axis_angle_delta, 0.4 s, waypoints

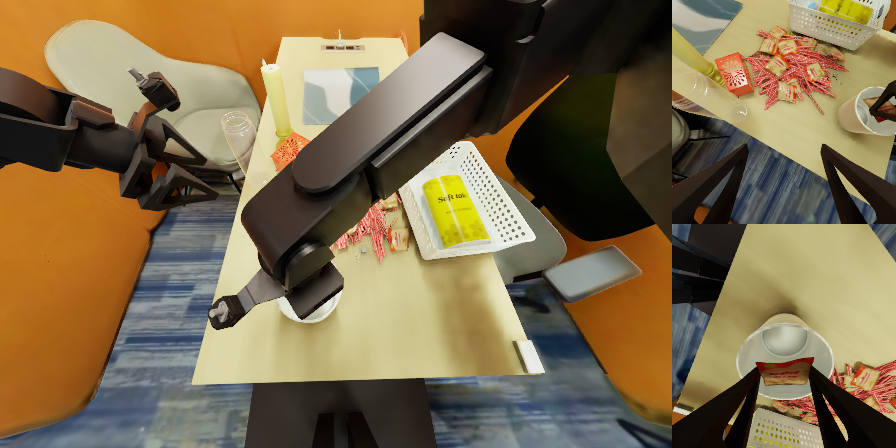R 311 64 107, -1 0 -100, 81 59 0, 54. L 464 226 187, 29 -55 -79, -88 -47 1, 82. Base. Camera 221 24 443, 51 -2 -86, -2 -100 1

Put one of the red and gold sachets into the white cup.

right position: -0.5 0.2 -2.3; rotation: 0.09 0.96 0.27 0.7; gripper: 5.1
left position: 0.0 0.0 0.0
base: 0.0 0.0 0.0
